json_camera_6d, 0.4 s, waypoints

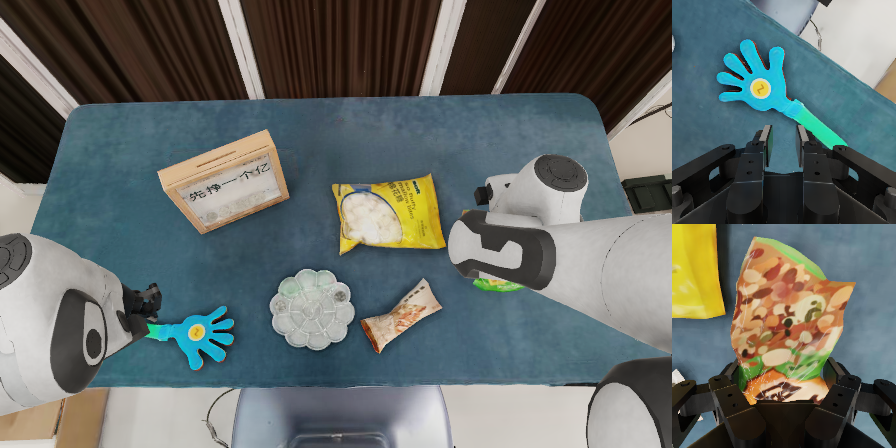R 312 61 870, 3 40 91, 99 -12 3, 71. L -336 164 728, 2 38 92, -85 49 -19, 22. Camera 892, -2 -39 -92
{"right": {"position": [0.312, 0.061, 0.870], "rotation": [-0.121, -0.907, 0.404, 0.992, -0.121, 0.026], "gripper": 0.071}, "left": {"position": [-0.336, 0.164, 0.728], "rotation": [0.529, 0.780, -0.336, -0.849, 0.495, -0.187], "gripper": 0.022}}

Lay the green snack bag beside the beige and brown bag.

{"right": {"position": [0.298, 0.164, 0.843], "rotation": [-0.115, -0.910, 0.397, 0.993, -0.116, 0.023], "gripper": 0.071}, "left": {"position": [-0.335, 0.165, 0.729], "rotation": [0.530, 0.778, -0.336, -0.847, 0.497, -0.188], "gripper": 0.022}}
